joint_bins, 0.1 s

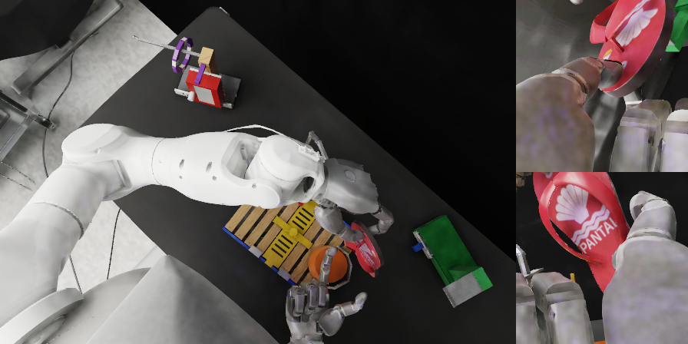R joints 11 -54 30 112 41 28 16, 346 -119 234, 71 9 70, -31 -85 43, 91, tips -57 -48 198, -55 -154 196, -19 -80 96, 0 -82 92, 20 -87 81. L joints 58 -29 38 105 -94 33 -19, 416 -91 320, -19 -63 -75, 94 -33 5, 2, tips -36 94 189, -36 102 189, -17 78 100, 1 80 93, 21 83 84. Camera 261 25 998, 15 14 -98, 68 -73 0

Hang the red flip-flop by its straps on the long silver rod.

129 115 129 133 132 120 123 255 128 128 128 128 128 128 128 128 128 128 128 128 128 128 128 128 128 128 128 128 128 128 0 128 128 128 128 128 128 128 128 128 128 128 128 128 128 128
